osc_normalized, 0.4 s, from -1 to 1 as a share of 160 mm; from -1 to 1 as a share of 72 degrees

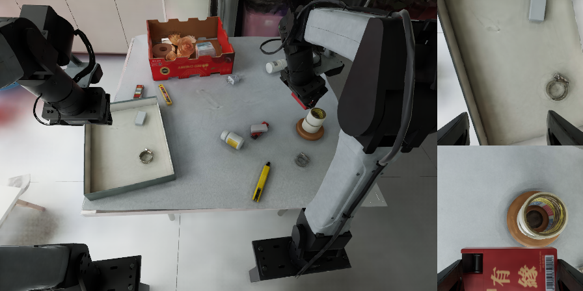R 382 -328 127, 12 -46 -88, -96 -28 2, 69. L 304 210 159, 32 -2 -95, -7 -100 0, 59. Camera -60 -1 556, 56 -12 -82, -13 -99 6

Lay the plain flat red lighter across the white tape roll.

[-0.086, -0.199, -0.209, 0.003, 0.013, -0.078, -0.16, 0.000, 0.000, 0.000, 0.000, 0.000, 0.000, -0.21]
